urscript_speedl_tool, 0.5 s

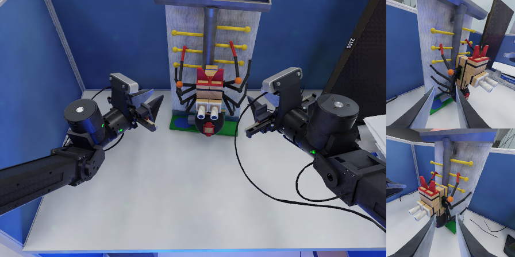R 150 400 437, -47 14 87, 87 -10 49, 35. L -89 443 483, 67 -4 74, 73 -10 -67, 36. Camera 703, 1 76 65, 100 -1 0

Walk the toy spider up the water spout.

speedl(in_tool([-0.006, -0.012, -0.073, -0.09, -0.10, 0.18]), a=5) # right
rq_move(151) # right
speedl(in_tool([-0.023, 0.005, 0.024, -0.08, 0.17, -0.05]), a=5) # left
rq_move(150) # left
